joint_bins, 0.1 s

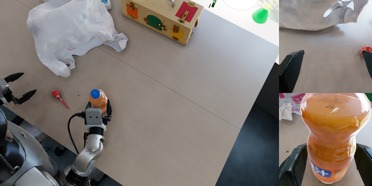R joints 1 -7 10 -30 -1 29 31, 279 -32 73, 74 63 -24, 65 -76 0, 58. L joints 48 12 20 -32 -24 -7 -30, 158 223 62, 96 -14 -25, -14 -99 1, 82. Camera 188 -305 971, 22 20 -95, 66 -75 0

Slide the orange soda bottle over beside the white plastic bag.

128 128 128 130 128 126 128 76 124 131 120 123 134 133 128 255
